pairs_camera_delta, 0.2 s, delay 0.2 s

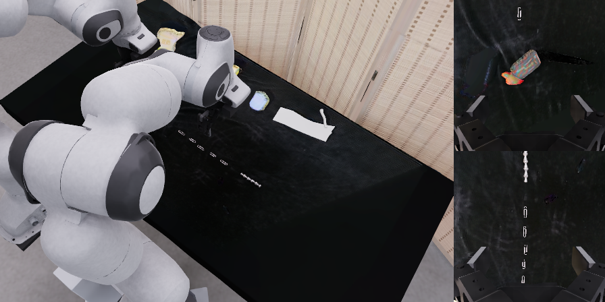R -27 -81 1121, 0 54 84, -60 67 -44, 85. L -275 -236 1211, 0 54 84, -60 68 -43, 85. Camera 1130, 0 -54 -84

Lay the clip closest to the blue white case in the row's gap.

R: position x=+2 y=+2 z=+2 rotation rx=+0.1 ry=+0.2 rz=+0.2 grip=+1 | L: position x=+0 y=+0 z=+0 rotation rx=-0.1 ry=+0.0 rz=+0.0 grip=+1
